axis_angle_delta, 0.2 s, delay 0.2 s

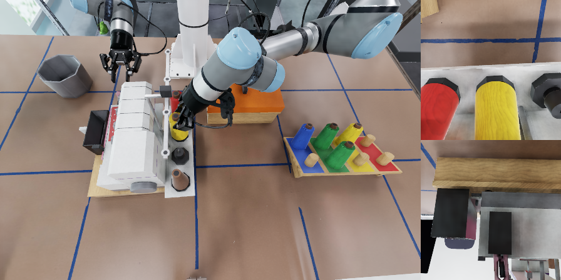R 327 -264 215, 97 1 -26, -2 100 -5, 45. L 501 -60 215, -1 -51 -86, 100 -2 0, 49. Camera 801 6 705, -41 7 -91, 6 100 5

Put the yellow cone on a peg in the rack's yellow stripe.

right position: 0.0 0.0 0.0; rotation: -0.22 0.82 0.53 0.1; gripper: 4.5
left position: 0.0 0.3 7.4; gripper: 0.9
